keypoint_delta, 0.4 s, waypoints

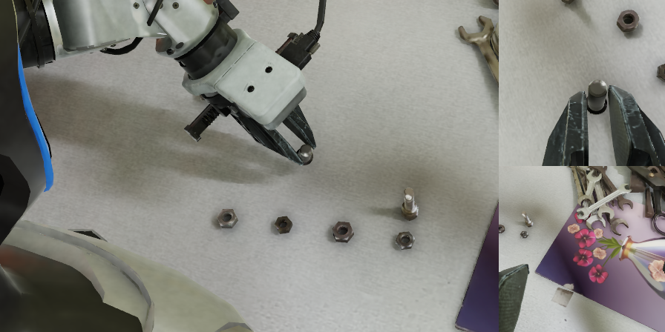R 136 508 190, -4 58 81, 100 2 3, 82. L -73 658 399, 51 78 -36, -71 15 -69, 11. Camera 701, -15 85 50, 98 17 0

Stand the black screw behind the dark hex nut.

R500500500 L513544492545430457527440446
